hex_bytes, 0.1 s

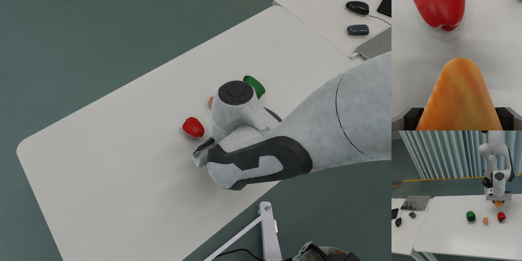R 83 688 288, 1 100 -3, 83 0 56, 66. Camera 755, 0 89 46, 100 0 0

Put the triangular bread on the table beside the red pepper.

80180283480080080024D
